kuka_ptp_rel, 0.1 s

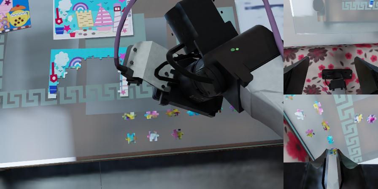R joints 27 109 87 -51 -11 -44, 354 -108 68, 16 30 -94, 95 -31 7, 15. L joints 10 85 111 -87 6 9, 277 340 294, 50 -1 -87, -1 -100 1, 87. Camera 155 -28 704, 32 1 -95, -7 -100 -3

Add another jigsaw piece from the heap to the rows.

R: PTP_REL {A1 0.54, A2 0.09, A3 -1.52, A4 -0.02, A5 0.12, A6 -1.67}
R: GRIP(9.9)
L: GRIP(87.0)
